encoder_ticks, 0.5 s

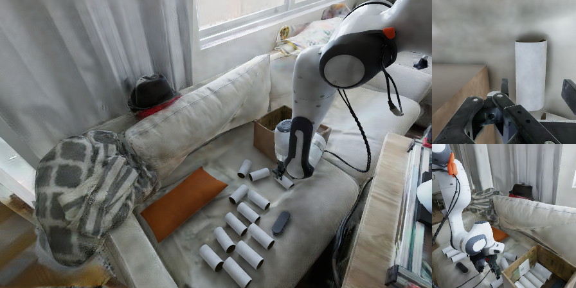R joints 4 77 -12 -110 1 183 19, 426 -121 243, -8 -19 -98, 33 92 -21, 63. Camera 275 543 1071, 47 -54 -70, -79 -61 -6
2093,2928,1910,791,2058,4130,2267,63

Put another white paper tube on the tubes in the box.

2087,2969,1911,837,2046,4136,2245,63
